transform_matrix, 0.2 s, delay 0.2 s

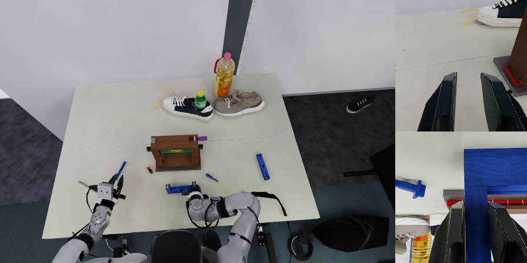R 295 -43 48, 70 3 -71, -4 100 0, 16. L 320 252 151, 96 -20 -20, -21 -98 -3, 21. Camera 36 -40 1035, 47 -3 -88, -5 -100 1
right matrix: -0.711 -0.044 0.702 0.295 -0.030 0.999 0.033 -0.043 -0.703 0.002 -0.711 0.048; gripper: 0.016
left matrix: 0.192 -0.209 0.959 0.320 -0.069 -0.978 -0.199 0.252 0.979 -0.028 -0.202 0.151; gripper: 0.021

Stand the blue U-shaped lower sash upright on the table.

right matrix: -0.710 -0.041 0.703 0.296 -0.026 0.999 0.032 -0.043 -0.703 0.005 -0.711 0.047; gripper: 0.033
left matrix: 0.189 -0.209 0.959 0.320 -0.068 -0.977 -0.200 0.252 0.980 -0.028 -0.199 0.151; gripper: 0.020
